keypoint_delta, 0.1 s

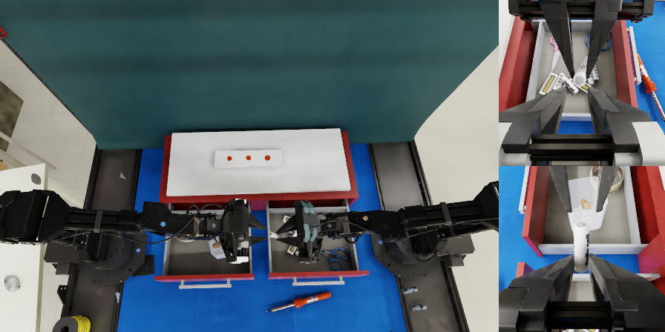R 78 810 159, -81 59 -1, -2 0 100, 12. L 31 778 160, 85 53 4, 4 1 -100, 20. Camera 1012, 0 91 41, 100 0 0

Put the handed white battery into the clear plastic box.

R499496499496495506496495493 L501498497501496501502496492
